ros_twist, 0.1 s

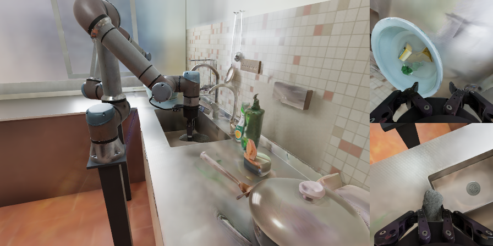R 400 -298 258, 0 0 -100, 39 92 0, 42. L 370 835 370, 50 -12 -86, -38 86 -34, 88. Camera 130 -1134 701, 25 89 -38, 96 -28 0

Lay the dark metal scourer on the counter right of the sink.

right_twist: {linear: {x: -0.106, y: -0.151, z: 0.003}, angular: {x: 0.00, y: 0.00, z: -0.31}}
right_gripper: {position: 0.005}
left_twist: {linear: {x: 0.000, y: 0.000, z: 0.000}, angular: {x: 0.00, y: 0.00, z: 0.00}}
left_gripper: {position: 0.088}
